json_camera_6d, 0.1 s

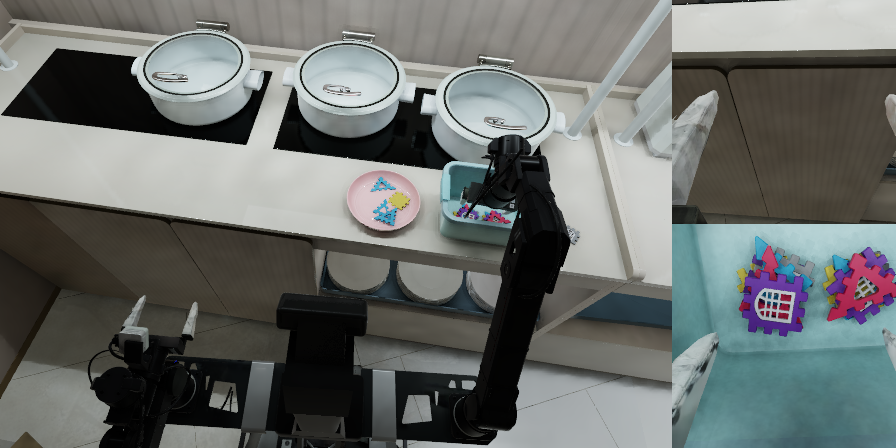R 360 -45 964, 6 22 97, 97 21 -11, 99. L -345 166 810, 8 -82 57, 99 11 2, 99. Camera 894, 1 -52 -85
{"right": {"position": [0.360, -0.045, 0.964], "rotation": [0.233, -0.951, 0.202, 0.970, 0.214, -0.111], "gripper": 0.099}, "left": {"position": [-0.345, 0.166, 0.810], "rotation": [0.076, -0.562, -0.824, 0.994, 0.110, 0.017], "gripper": 0.099}}

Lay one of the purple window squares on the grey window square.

{"right": {"position": [0.355, -0.040, 0.975], "rotation": [0.234, -0.943, 0.237, 0.971, 0.211, -0.116], "gripper": 0.099}, "left": {"position": [-0.345, 0.166, 0.810], "rotation": [0.076, -0.562, -0.824, 0.994, 0.110, 0.017], "gripper": 0.099}}
